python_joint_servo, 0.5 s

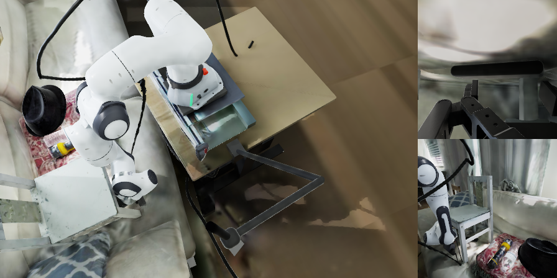R joints 8 95 13 -84 -159 122 158, 555 159 -6, 80 -10 -59, 6 99 -8, 70. Camera 243 591 1358, -20 -34 -92, -86 51 0
arm.servo_j([0.137, 1.657, 0.226, -1.463, -2.767, 2.130, 2.761])
arm.gripper.move(0.070)

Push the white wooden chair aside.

arm.servo_j([0.140, 1.659, 0.229, -1.461, -2.764, 2.122, 2.762])
